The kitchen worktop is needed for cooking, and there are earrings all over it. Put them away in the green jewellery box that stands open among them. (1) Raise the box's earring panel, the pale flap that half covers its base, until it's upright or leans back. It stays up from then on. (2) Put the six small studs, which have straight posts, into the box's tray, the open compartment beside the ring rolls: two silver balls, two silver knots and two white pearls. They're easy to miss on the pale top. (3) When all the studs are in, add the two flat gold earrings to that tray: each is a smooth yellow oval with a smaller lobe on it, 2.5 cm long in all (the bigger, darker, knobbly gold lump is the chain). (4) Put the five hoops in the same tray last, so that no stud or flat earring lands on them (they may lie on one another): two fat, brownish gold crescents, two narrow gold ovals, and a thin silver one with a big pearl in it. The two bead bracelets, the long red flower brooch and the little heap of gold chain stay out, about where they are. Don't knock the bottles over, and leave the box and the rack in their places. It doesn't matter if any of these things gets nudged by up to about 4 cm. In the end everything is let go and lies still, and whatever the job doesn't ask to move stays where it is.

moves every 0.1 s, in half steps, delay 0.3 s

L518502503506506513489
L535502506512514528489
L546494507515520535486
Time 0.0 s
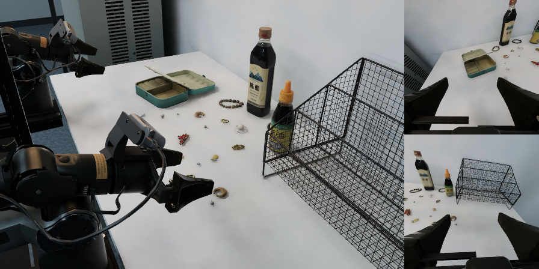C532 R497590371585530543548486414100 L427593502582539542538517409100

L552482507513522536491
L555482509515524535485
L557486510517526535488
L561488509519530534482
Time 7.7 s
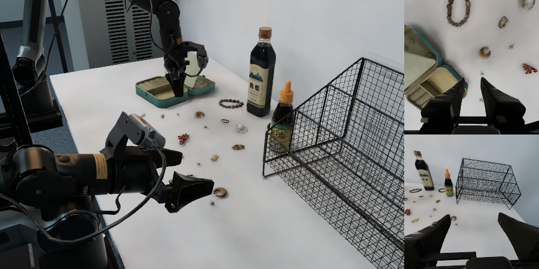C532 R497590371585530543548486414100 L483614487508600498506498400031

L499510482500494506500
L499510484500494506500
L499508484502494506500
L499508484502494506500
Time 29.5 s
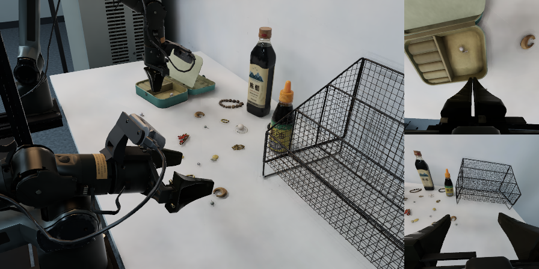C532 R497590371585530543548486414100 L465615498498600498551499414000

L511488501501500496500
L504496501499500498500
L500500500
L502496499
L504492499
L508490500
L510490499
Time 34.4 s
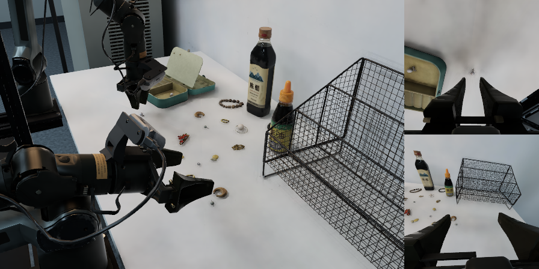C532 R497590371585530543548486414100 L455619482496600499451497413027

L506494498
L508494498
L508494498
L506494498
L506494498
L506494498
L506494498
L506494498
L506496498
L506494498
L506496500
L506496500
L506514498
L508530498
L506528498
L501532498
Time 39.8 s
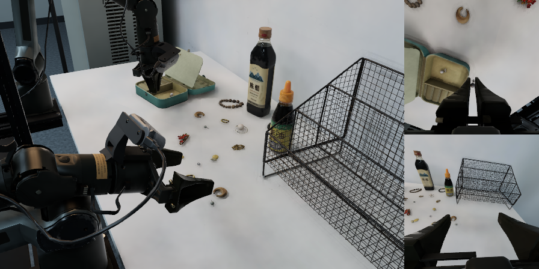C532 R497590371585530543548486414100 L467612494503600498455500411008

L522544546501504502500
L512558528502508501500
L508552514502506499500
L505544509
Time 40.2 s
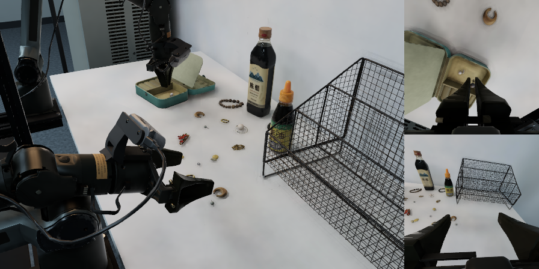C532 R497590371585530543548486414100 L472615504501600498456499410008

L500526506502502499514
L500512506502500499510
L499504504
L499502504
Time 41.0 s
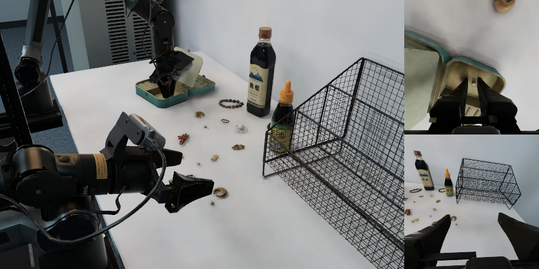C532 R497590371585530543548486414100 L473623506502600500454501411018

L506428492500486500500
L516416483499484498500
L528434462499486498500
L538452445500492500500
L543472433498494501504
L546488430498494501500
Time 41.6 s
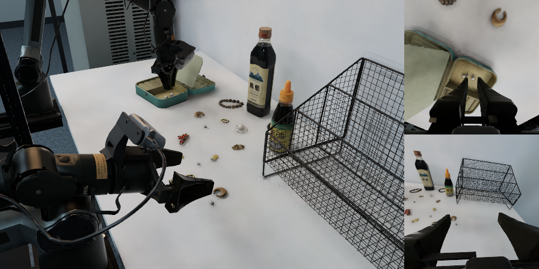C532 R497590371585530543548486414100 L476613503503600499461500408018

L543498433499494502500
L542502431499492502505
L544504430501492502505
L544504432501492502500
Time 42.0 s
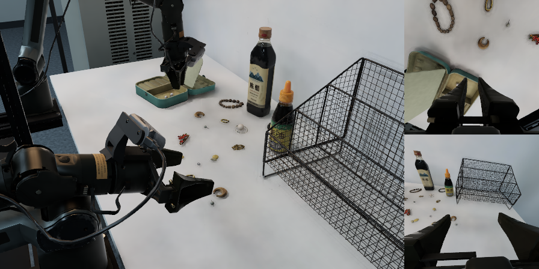C532 R497590371585530543548486414100 L484611492504600498462500407021

L545508434501490502500
L544510437500490500500
L539510442500490500500
L527506458500492500500
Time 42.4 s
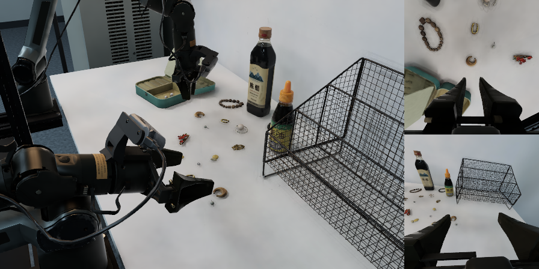C532 R497590371585530543548486414100 L492613480504600498465499406026

L523502466501492502500
L521502471501492502500
L519500473501494502500
L514500477
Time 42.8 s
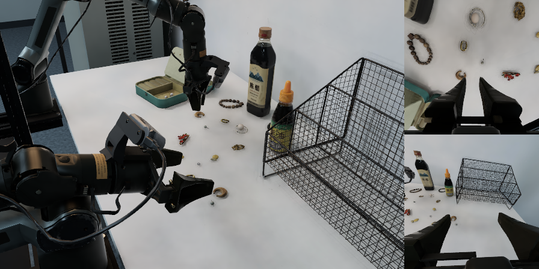C532 R497590371585530543548486414100 L497616471504600498469499405026

L511498482500496500500
L511498486
L511496486502494499500
L512496486
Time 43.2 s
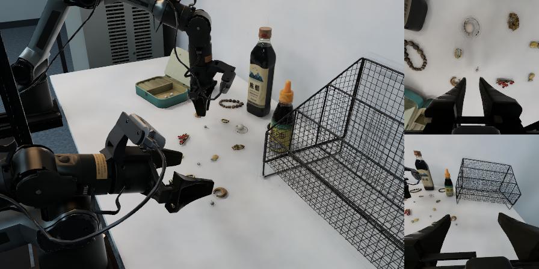C532 R497590371585530543548486414100 L500617467503600497471498404026

L510496484
L507496489
L505494496
L502492499
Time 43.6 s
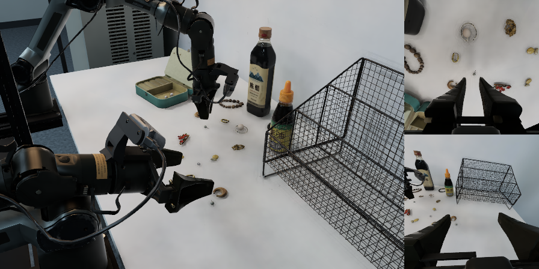C532 R497590371585530543548486414100 L502618465504600497473499404026

L501492502
L501492502
L501492502
L501492502
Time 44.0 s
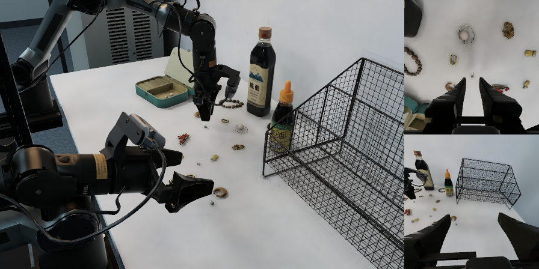C532 R497590371585530543548486414100 L502618464504600498473499404026

L501492502
L501492502
L501492502
L501492502
L501492502
L501492502
L500492500
L500496500
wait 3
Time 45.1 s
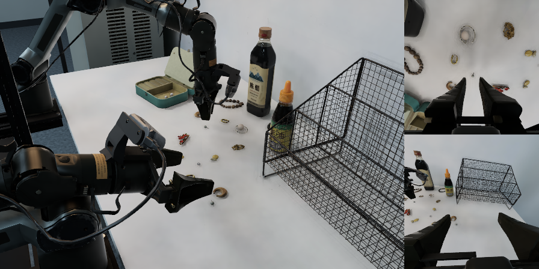C532 R497590371585530543548486414100 L502617464504600498474499404026

L498514501499498502500
L498530501500498506500
L498528501
L499532502
L499530502
L501528502501500502500
L498524501
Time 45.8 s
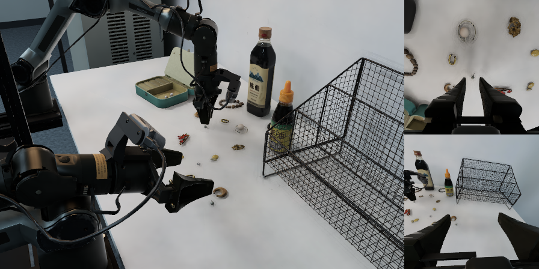C532 R497590371585530543548486414100 L502622464500600499474499403026

L498524501
L500520500
L502522499
L500522500
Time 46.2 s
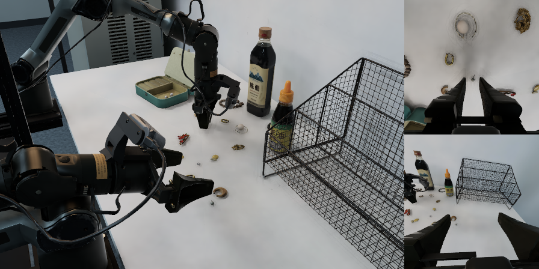C532 R497590371585530543548486414100 L501625464499600499474499403026

L500520500500500500495
L498516501500500500495
L498514501500500500492
L499512502500500500492
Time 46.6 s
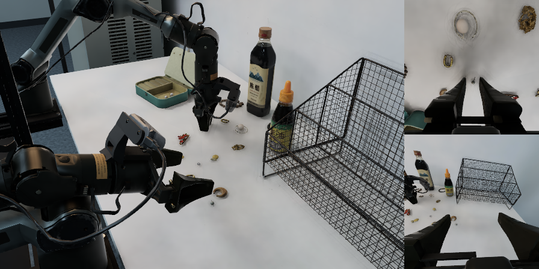C532 R497590371585530543548486414100 L501626464499600499474499403024

L499510502498500501492
L499508502498500501493
L499508502500500500495
L499508502500500500495
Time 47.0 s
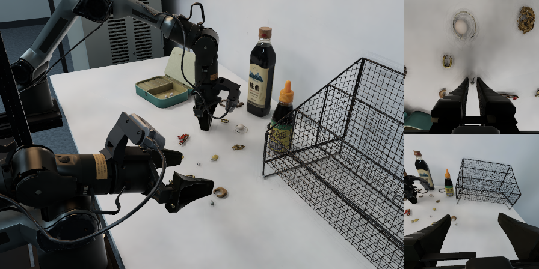C532 R497590371585530543548486414100 L501626464499600499474499403013

L499508502500500500495
L499508502500500500495
L499508502500500500495
L499508502500500500495
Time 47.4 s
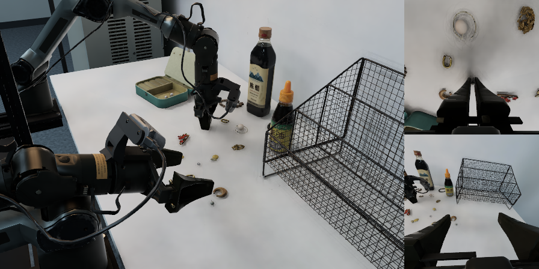C532 R497590371585530543548486414100 L501626464499600499474499403006

L499508502500500500506
L499508502
L499508502
L499508502
L499508502
L498506501
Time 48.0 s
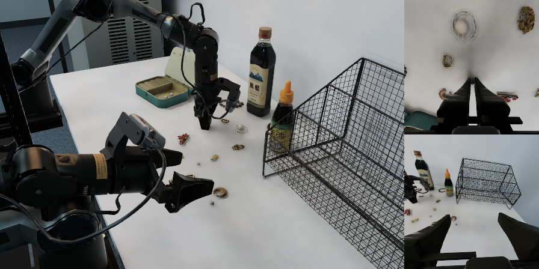C532 R497590371585530543548486414100 L501626464499600499474499403006

L498506501
L498506501
L498506501
L498506501
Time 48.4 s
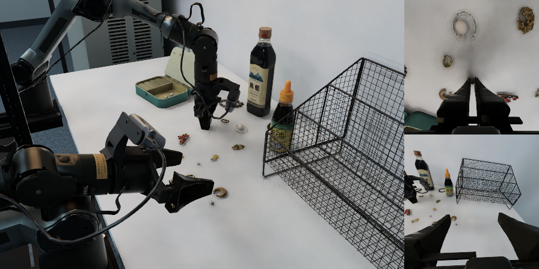C532 R497590371585530543548486414100 L501626464500600499474499403006

L498506501
L498506501
L498504501
L498504501
L498504501
L498504501
L498480501500502500500
L498456501499504498500
L491434511499506498500
L484414524499508496500
L475412543499506496500
L466424560
L458442569
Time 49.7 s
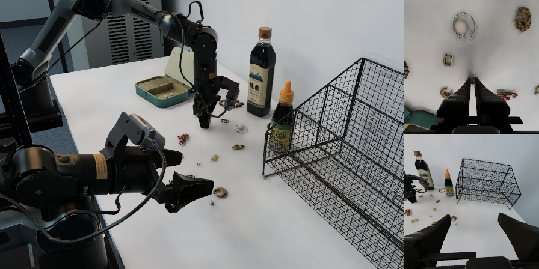C532 R497590371585530543548486414100 L500622465500600499471499404006

L455454572500498500500
L459460571
L460462570499496496500
L463464572500496494500
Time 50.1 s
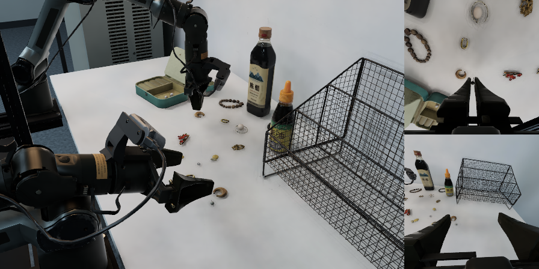C532 R497590371585530543548486414100 L493616476499600499471499404006

L464466569500496492500
L464468569500494492500
L465472571500494492500
L464472569500492492500
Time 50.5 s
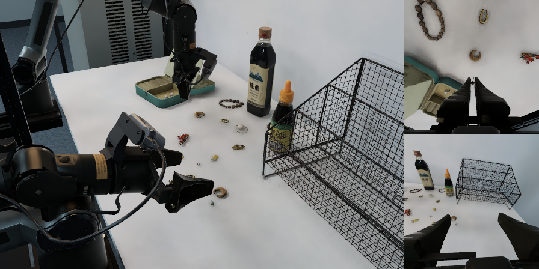C532 R497590371585530543548486414100 L485614489498600500473499404006

L466482569500492492500
L466492569500492492500
L469498565500494492500
L480516546500498492500
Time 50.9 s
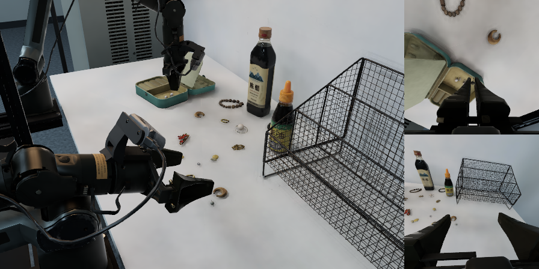C532 R497590371585530543548486414100 L477614501499600500478500403006

L493532527500504492500
L503530511500504494500
L509526503500502494500
L510510499499500496514
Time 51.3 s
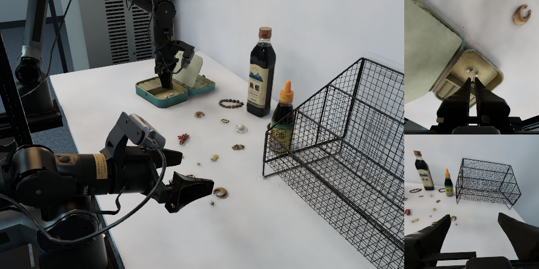C532 R497590371585530543548486414100 L472618509500600500480500402006

L510496499499500496510
L510486499
L510484499
L510484499
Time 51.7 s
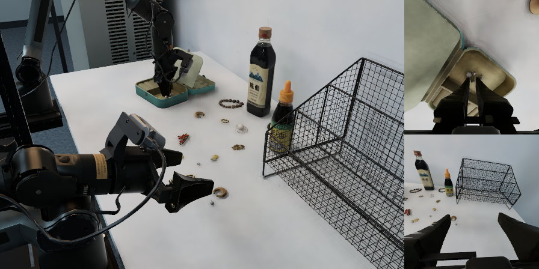C532 R497590371585530543548486414100 L471624510500600500478500402017

L510484499
L510456499498496494500
L511428497500494494500
L517414480500492494500
L520410463500490494500
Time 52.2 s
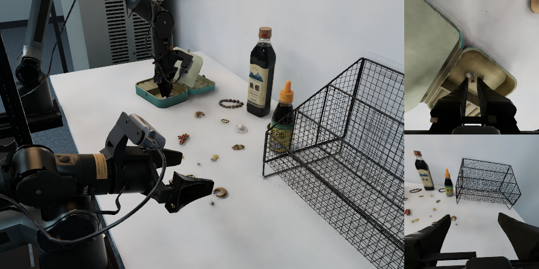C532 R497590371585530543548486414100 L471624510500600500478500402016

L521430439499494496500
L525450422
L525462417501500496500
L525470417
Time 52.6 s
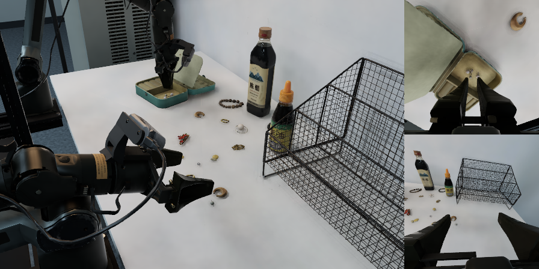C532 R497590371585530543548486414100 L474614505503600499482500402016

L527472417
L530474418500500494500
L529478416500500494504
L527482417
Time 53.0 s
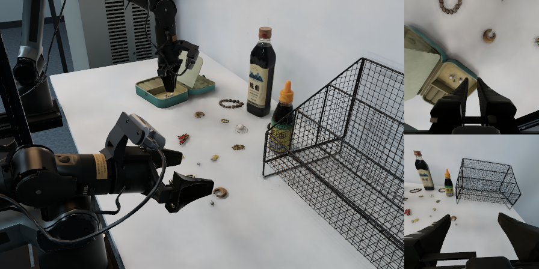C532 R497590371585530543548486414100 L478612491503600499481500402016

L527486417
L527486417499498496500
L525488415
L525488417
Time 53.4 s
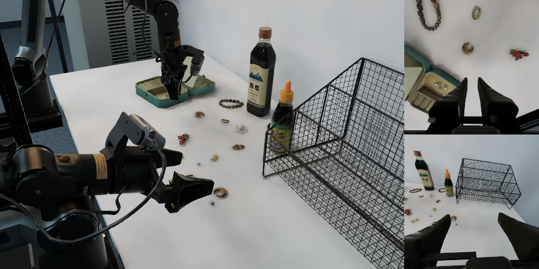C532 R497590371585530543548486414100 L482612477506600499480500402020

L525490415499496498507
L525490415499496496507
L525492417499494496500
L525492417499494496500
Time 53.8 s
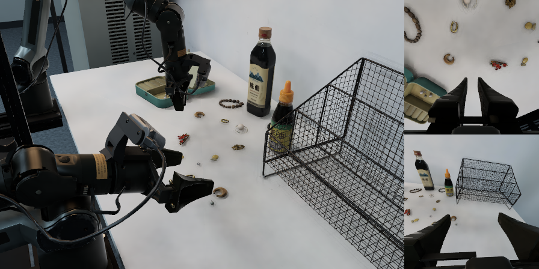C532 R497590371585530543548486414100 L486613463506600498481500402023

L525492415499494498500
L523492416499494498500
L523492416498492499500
L523492418497490497500
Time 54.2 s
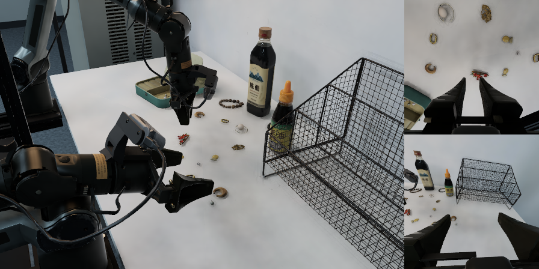C532 R497590371585530543548486414100 L490615449508600498483499401026

L521490425497490497500
L517488445499494498500
L513486454499494498500
L511484461
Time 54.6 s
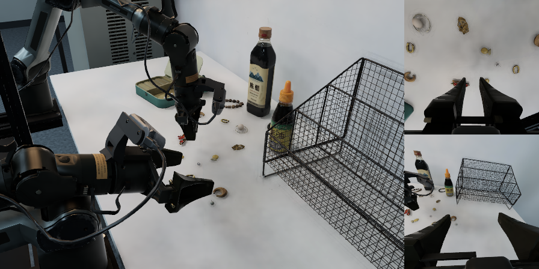C532 R497590371585530543548486414100 L494617436508600497487498401026

L510484464499494498500
L509484468
L508482472
L506482477
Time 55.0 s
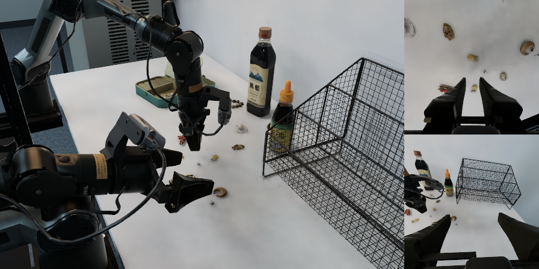C532 R497590371585530543548486414100 L496619429508600496489497401026

L506480479501496498500
L506480479
L504480480
L504480484499496498500
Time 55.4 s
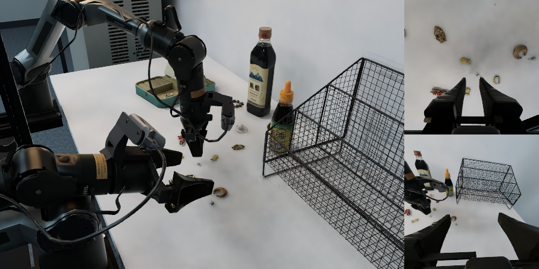C532 R497590371585530543548486414100 L497619425508600496490497401026

L503480491
L503480495
L501478496
L501478496
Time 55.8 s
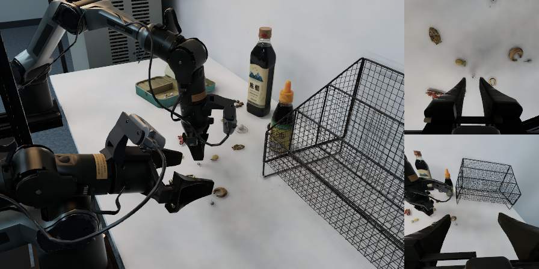C532 R497590371585530543548486414100 L497620423508600497491497400026

L501478496
L501478496
L501478496
L501480498
L502486499
L502488499
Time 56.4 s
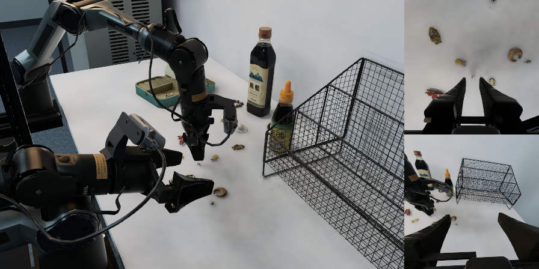C532 R497590371585530543548486414100 L497619422508600497492497400026

L502490499
L502490499
L502490499
L502490499
